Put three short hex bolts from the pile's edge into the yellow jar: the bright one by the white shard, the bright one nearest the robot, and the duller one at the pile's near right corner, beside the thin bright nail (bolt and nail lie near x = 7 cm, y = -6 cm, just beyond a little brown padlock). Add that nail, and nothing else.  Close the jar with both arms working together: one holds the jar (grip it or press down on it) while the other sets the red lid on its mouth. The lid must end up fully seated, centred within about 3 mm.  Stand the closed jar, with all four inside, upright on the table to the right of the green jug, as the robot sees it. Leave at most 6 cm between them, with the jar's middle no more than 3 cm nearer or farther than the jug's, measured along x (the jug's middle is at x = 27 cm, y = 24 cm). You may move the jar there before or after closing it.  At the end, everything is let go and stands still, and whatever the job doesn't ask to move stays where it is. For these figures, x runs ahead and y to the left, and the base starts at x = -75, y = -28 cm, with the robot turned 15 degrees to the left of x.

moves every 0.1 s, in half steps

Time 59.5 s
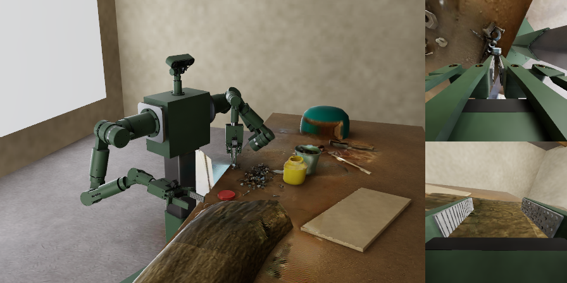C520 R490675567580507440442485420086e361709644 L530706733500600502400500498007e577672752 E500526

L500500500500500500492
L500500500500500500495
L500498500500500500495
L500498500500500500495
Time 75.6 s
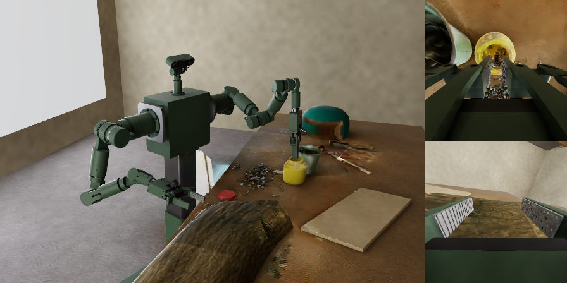C520 R490675567580507441442486420086e361709644 L602676684505600492458495409017e572640738 E500526

L502524499
L502526499
L502526499
L502524499
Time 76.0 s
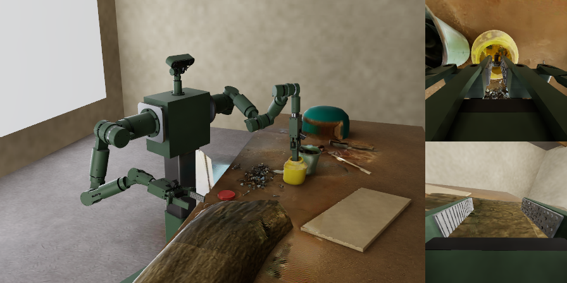C520 R490675567580507441442486420086e361709644 L603682684505600492458495409017e572646738 E500526

L502524499
L502526499
L502526499
L502524499
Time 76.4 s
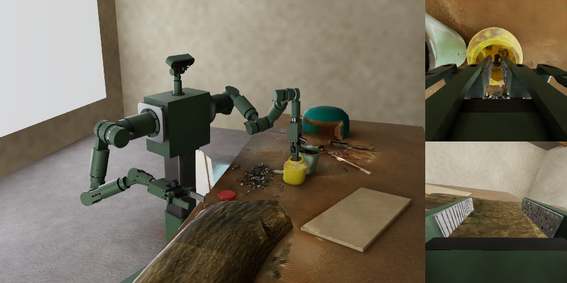C520 R490675567580507441442485420086e361709644 L603687684505600492458495409017e572649739 E500526

L502524499
L500524497
L500514500500502500514
L498502501500502500508
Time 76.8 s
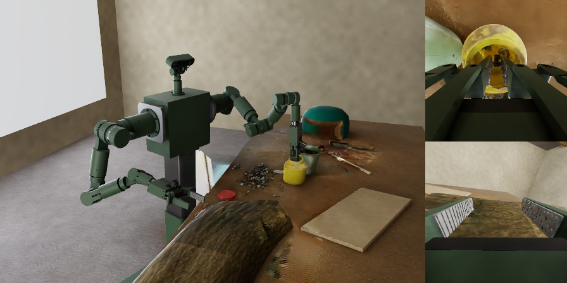C520 R490675567580507440442486420086e361709644 L603691683505600492457495410017e572653740 E500526

L500498500500500500507
hold
hold
hold
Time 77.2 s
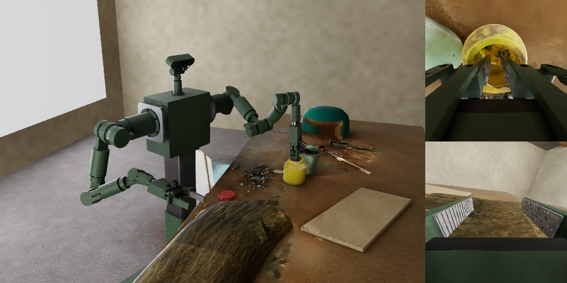C520 R490675567580507440442486420086e361709644 L603691683505600492457495410023e572652740 E500526

L500490500
L498478501
L498474501
L498474501
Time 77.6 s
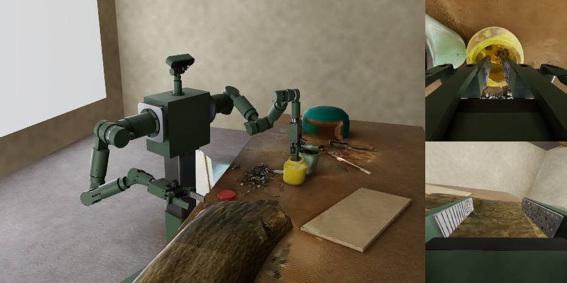C520 R490675567580507440442486420086e361709644 L603688684505600492457495410023e572650739 E500526

L498474501
L498476501
L498476501
L500474500
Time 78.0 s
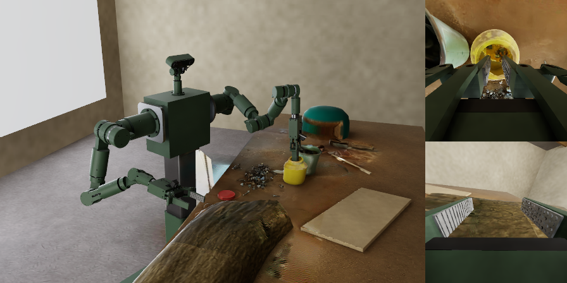C520 R490675567580507440442486420086e361709644 L603683684505600492457495410023e572646738 E500526

L500474500
L498474501
L498474501
L500474503
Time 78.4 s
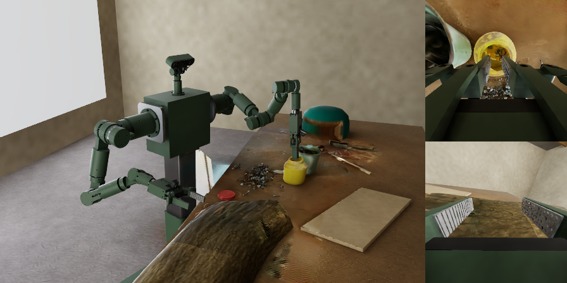C520 R490675567580507441442485420086e361709644 L603676684505600492457495410023e572641738 E500526

L493478501
L486480499
L483480499499500498500
L483480499
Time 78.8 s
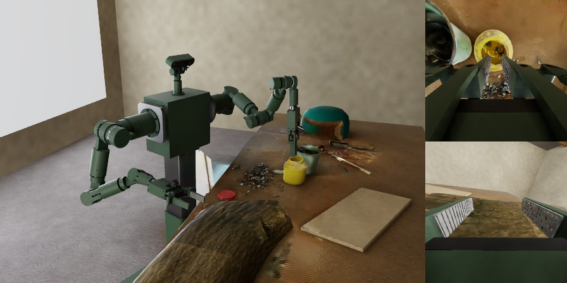C520 R490675567580507441442485420086e361709644 L600672685506599492457495410023e571639737 E500526

L484482500
L484480500499500498500
L490488498
L497496500
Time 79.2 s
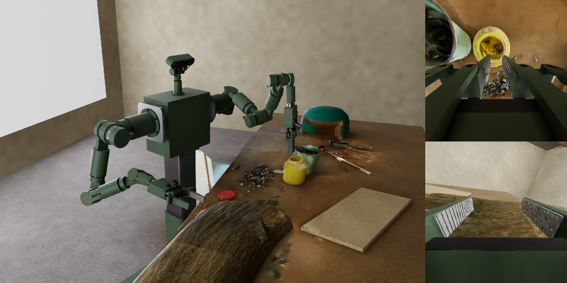C520 R490675567580507441442485420086e361709644 L597669685507599491457495410023e570638736 E500526

hold
hold
hold
L490506495500504500500e499508498
L464522486502516499500e493524495
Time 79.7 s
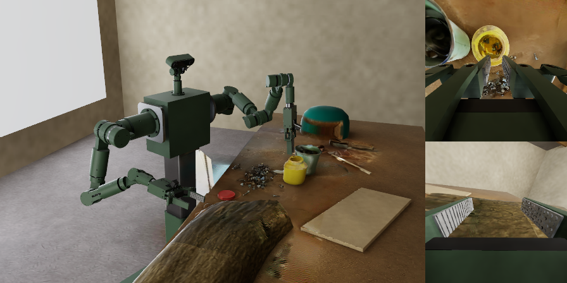C520 R490675567580507441442485420086e361709644 L595671684507599491454495411023e569640736 E500526

L429542477505534496500e486542493
L393560474506548498500e479556492
L365574482508556501500e472564492
L349580497511562501500e466566495
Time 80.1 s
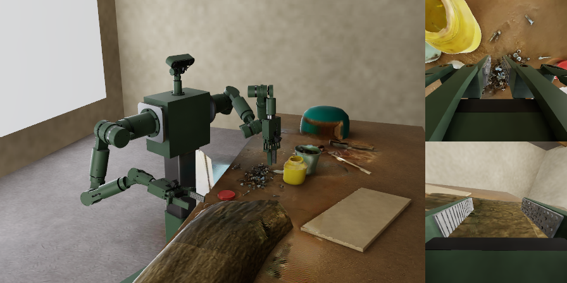C520 R490675567580507441442485420086e361709644 L569684679505600494424500435023e564652734 E500526

L342578514511564504500e465564496
L354566527510558505500e465556499
L384550532507548505500e472544501
L432528522504528505500e483524502
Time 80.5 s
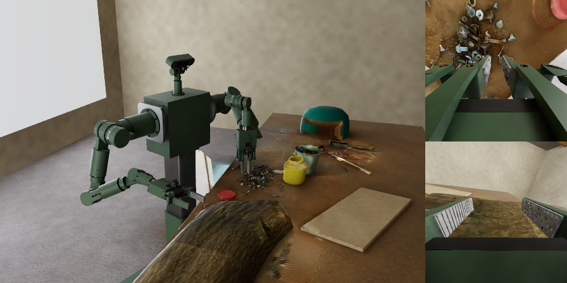C520 R490675567580507440442485420086e361709644 L541697685500600499405500470023e558663734 E500526

L477510510503510503500e494508500
L496502501
hold
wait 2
L503504492500502500500
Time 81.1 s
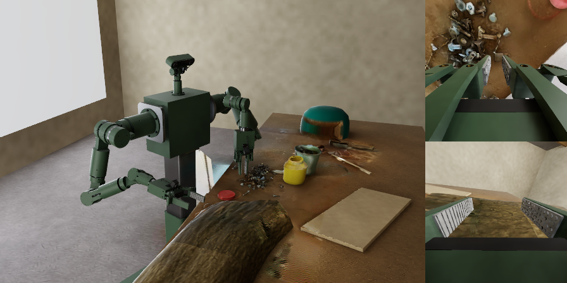C520 R490675567580507440442485420086e361709644 L539698685499600500404499473023e557663734 E500526

L504510483500504500500
L505512482499506498500
L505512482499506498500
L505512482502506499500e514484501
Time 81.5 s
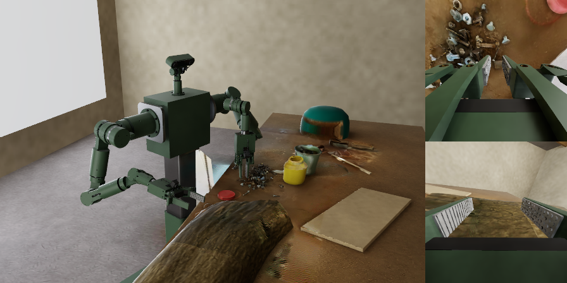C520 R490675567580507440442485420086e361709644 L540701681500600500403500477023e558663734 E500526

L505510482502506499500e514482501
L508510491
L502510499
L500510500
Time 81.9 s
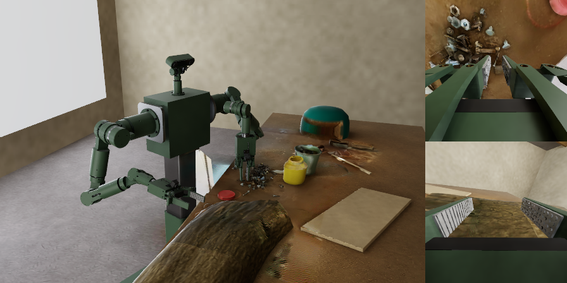C520 R490675567580507440442485420086e361709644 L541704679500600500402500479023e560661734 E500526

L500510500
L501508502
L501508502
L500508500
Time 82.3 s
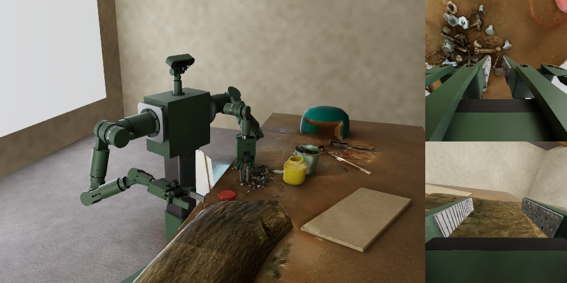C520 R490675567580507440442485420086e361709644 L541705679500600500402500479023e560663735 E500526

L500506500
hold
L500502500
hold
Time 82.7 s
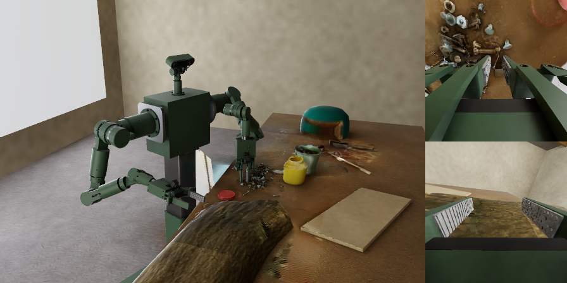C520 R490675567580507440442485420086e361709644 L541706679500600500402500479023e560663735 E500526

L500502500
L503502500500512500492
L503500500500524500492
L503500500500526500494
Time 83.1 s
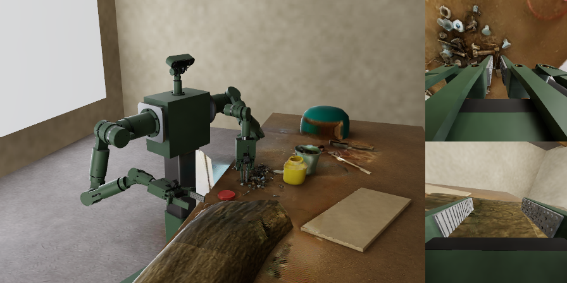C520 R490675567580507440442485420086e361709644 L541707679500600500400500491014e561663736 E500526

L503500500500526500500
L503500500500514500486
L503500500500502500486
L503500500500500500493e493504498
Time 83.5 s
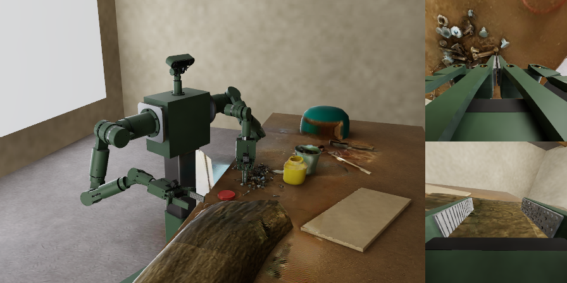C520 R490675567580507440442485420086e361709644 L541707679500600500400500500001e562662736 E500526

Le492504497
hold
hold
L500486500
L500474500
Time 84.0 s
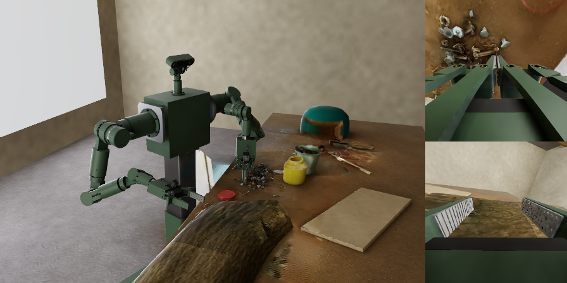C520 R490675567580507440442485420086e361709644 L541705679500600500400500500001e561662735 E500526

L500472500
L502472499
L504476499
L504482499
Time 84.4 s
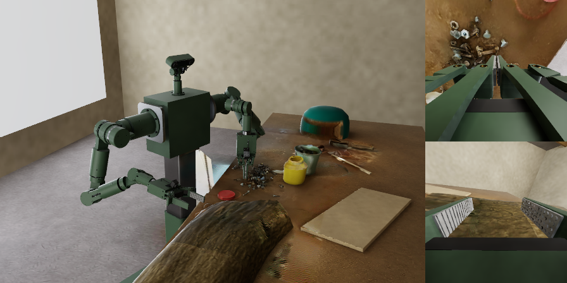C520 R490675567580507440442485420086e361709644 L542700679500600500400500500001e561659734 E500526

L504486499
L506486500
L504490502
hold
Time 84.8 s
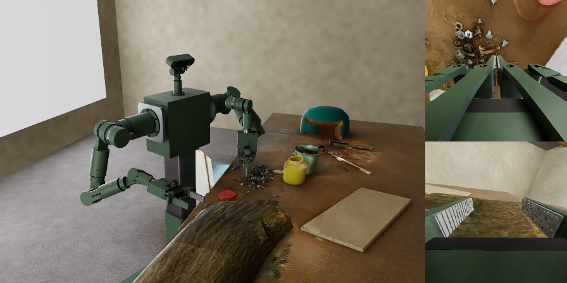C520 R490675567580507440442485420086e361709644 L542698679500600500400500500001e561657734 E500526

hold
hold
L516492494499494498499e500496500
L555474484495482497499e507484499
L599452477492468497499e517470501
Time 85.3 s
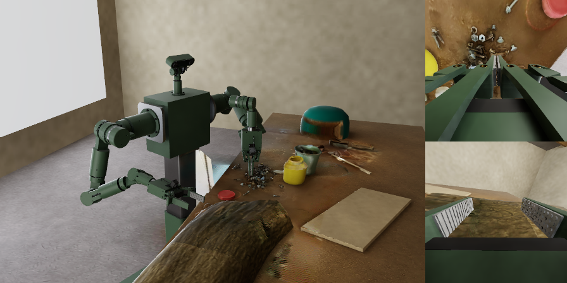C520 R490675567580507440442485420086e361709644 L551694676502600497401501489001e563655734 E500526

L634434480490458495499e521460503
L651424496490452495499e522454504
L646424515490448498499e524452506
L630432530492452499499e521454508
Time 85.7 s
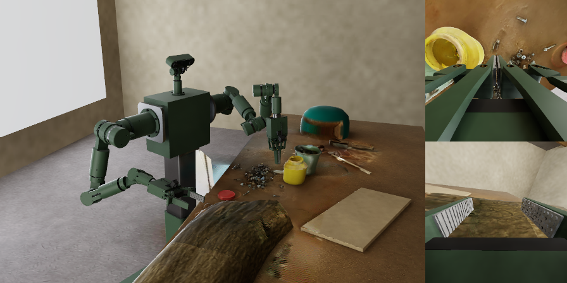C520 R490675567580507440442485420086e361709644 L583678677506599491412502453001e567645735 E500526

L605444538496462501499e517456507
L574460536498472504499e510464505
L541476523500482503499e505478503
L512492508500494500499e501492502
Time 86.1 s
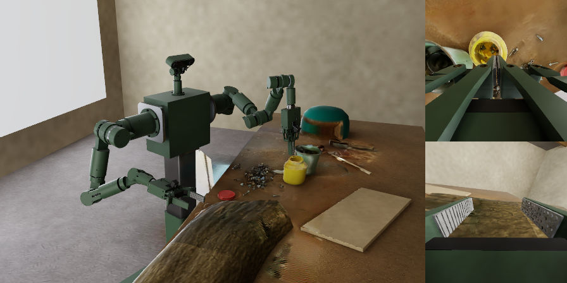C520 R490675567580507440442485420086e361709644 L597671683506599491422500438001e570639736 E500526

hold
hold
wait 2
L507504502
L515508502
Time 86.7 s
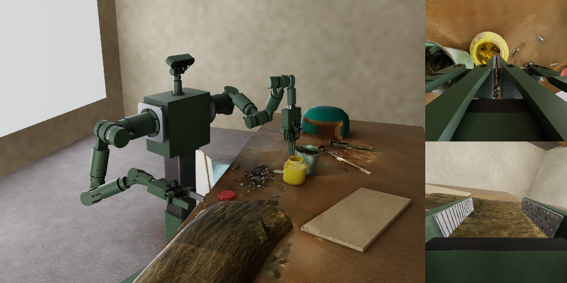C520 R490675567580507440442485420086e361709644 L598672684507599491422500438001e570639736 E500526

L518510503
L517510504501500502499
L517510504
L517508504
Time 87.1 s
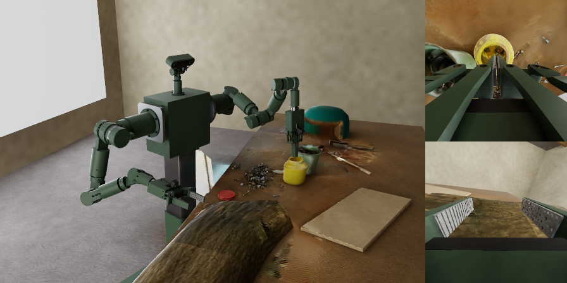C520 R490675567580507440442485420086e361709644 L602674684506599492422500438001e572640738 E500526

L508516501
L503524497
L502524499
L502524499
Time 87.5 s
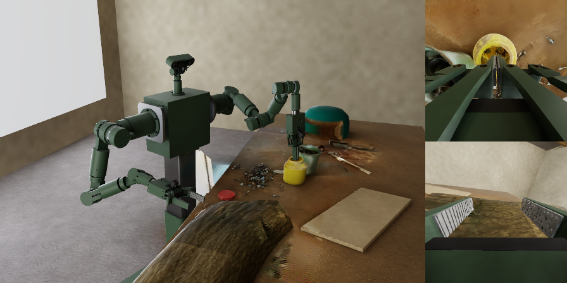C520 R490675567580507440442485420086e361709644 L603679684506599492422499438001e572643738 E500526

L502526499
L502526499
L502526499
L502524499
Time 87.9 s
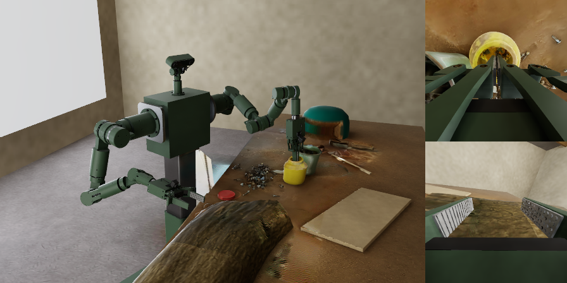C520 R490675567580507440442485420086e361709644 L603685683506599492422499438001e572648739 E500526

L500524500
L500524500
L500526500
L501526502
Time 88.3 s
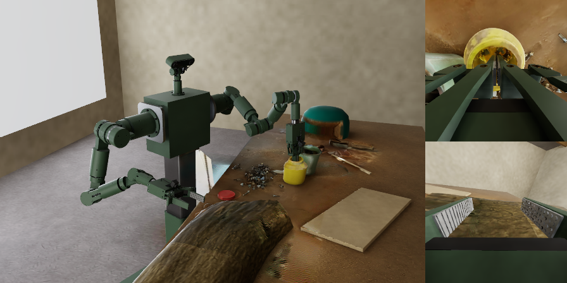C520 R490675567580507440442485420086e361709644 L603690683506599492422499438001e572652739 E500526

L500514500501500502514
L500502500501500502509
L500498500500500500507
hold
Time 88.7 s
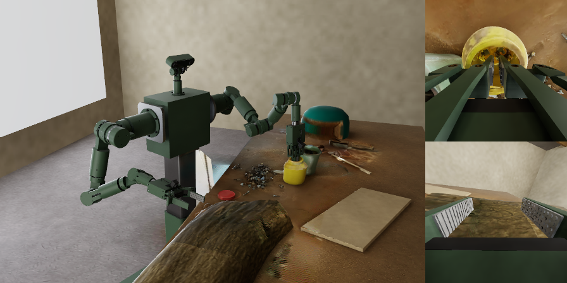C520 R490675567580507440442485420086e361709644 L603691683505600492422499438009e572652740 E500526

hold
hold
L498488501
L498478501
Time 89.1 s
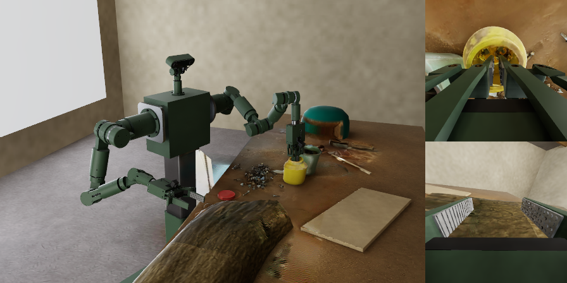C520 R490675567580507440442485420086e361709644 L603690684505600492422499438009e572652739 E500526

L498474501
L500474503
L498474501
L498474501
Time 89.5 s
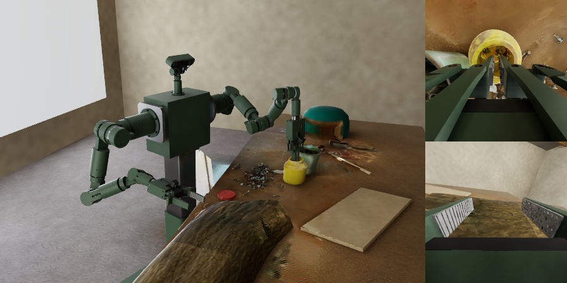C520 R490675567580507440442485420086e361709644 L603685684505600492422499438009e572648739 E500526

L498474501
L498476501
L498476501
L498474501
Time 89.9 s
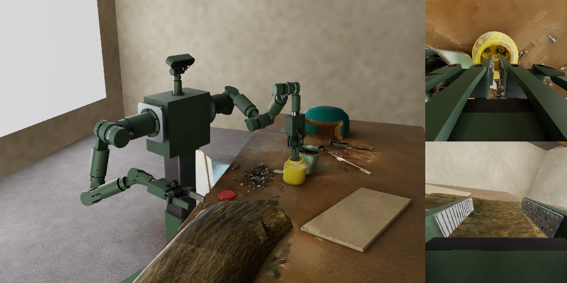C520 R490675567580507440442485420086e361709644 L603679684505600492422499438009e572644738 E500526

L498474501
L498474501
L493476498499500498540
L488480492497500497540
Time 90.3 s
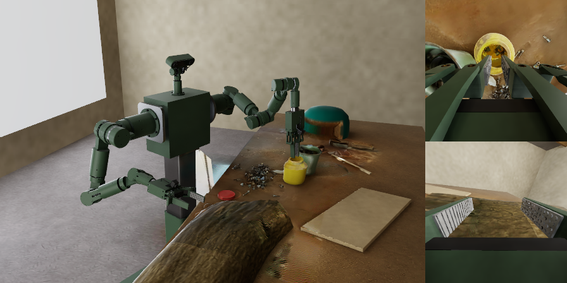C520 R490675567580507440442485420086e361709644 L601674684506599492422500438030e572640737 E500526

L486482491497500497540
L485480492497500497540
L485480492497500500534
L486480491497500500521
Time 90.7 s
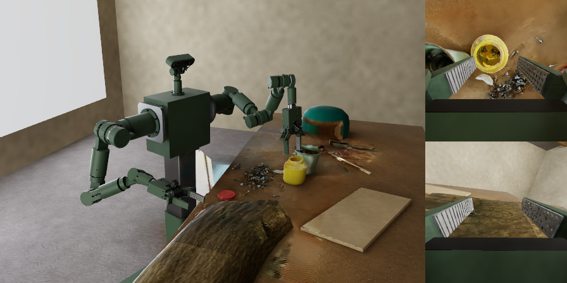C520 R490675567580507440442485420086e361709644 L598670682507599490422499438080e570639736 E500526

L493488495499500498507
L497496500
hold
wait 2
L496504490499502498500e499504498
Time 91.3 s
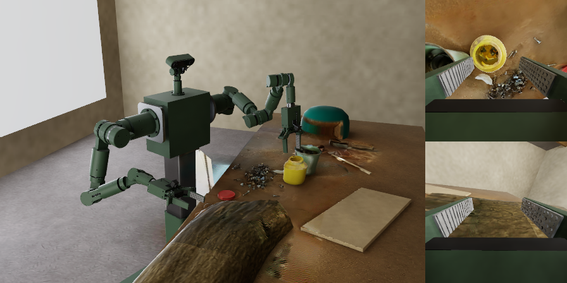C520 R490675567580507440442485420086e361709644 L597669682508599489421500438084e569639735 E500526

L480518462496510493500e490516495
L456536429494522490500e479530489
L426554403492534488500e471540485
L388564388489542488500e464548483
